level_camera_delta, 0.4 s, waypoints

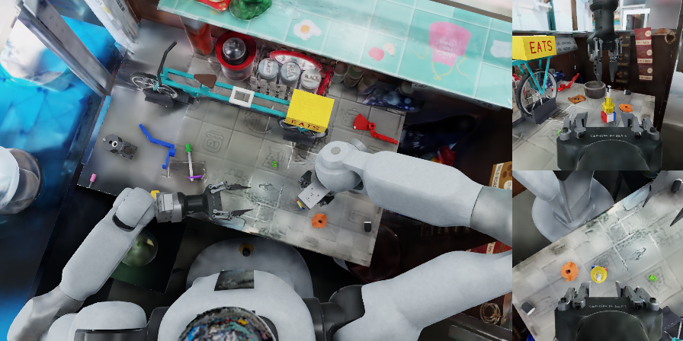R 142 1051 121, -9 99 -7, -67 -1 74, 41. L -17 1058 111, 95 27 12, 13 0 -99, 58. Camera 1182, 0 98 18, 100 0 0

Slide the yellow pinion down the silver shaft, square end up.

R505503495499497498499 L500500500500500500501
